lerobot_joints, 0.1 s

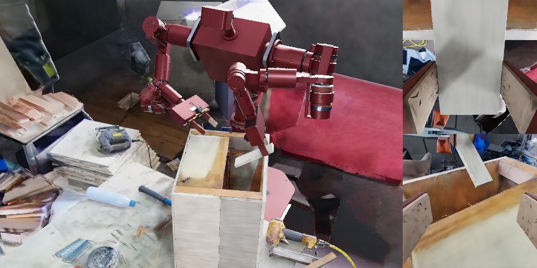R joints 164 -105 -100 -90 52 86 -42, 380 73 481, 21 92 -34, 98 -22 0, 63. L joints -54 76 9 -85 -108 112 2, 408 316 483, -13 38 -91, -94 -33 0, 44. Camera 1680 739 1450, -73 -39 -56, -47 88 0
{"right_j1.pos": 164.2, "right_j2.pos": -104.9, "right_j3.pos": -99.6, "right_j4.pos": -90.3, "right_j5.pos": 51.9, "right_j6.pos": 85.7, "right_j7.pos": -42.4, "right_grip.pos": 85, "left_j1.pos": -53.8, "left_j2.pos": 75.9, "left_j3.pos": 8.8, "left_j4.pos": -84.8, "left_j5.pos": -108.2, "left_j6.pos": 111.9, "left_j7.pos": 2.0, "left_grip.pos": 60}

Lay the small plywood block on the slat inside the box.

{"right_j1.pos": 164.2, "right_j2.pos": -104.9, "right_j3.pos": -99.6, "right_j4.pos": -90.3, "right_j5.pos": 51.9, "right_j6.pos": 85.7, "right_j7.pos": -42.4, "right_grip.pos": 85, "left_j1.pos": -52.5, "left_j2.pos": 77.7, "left_j3.pos": 10.0, "left_j4.pos": -83.4, "left_j5.pos": -107.5, "left_j6.pos": 111.2, "left_j7.pos": 1.9, "left_grip.pos": 0}
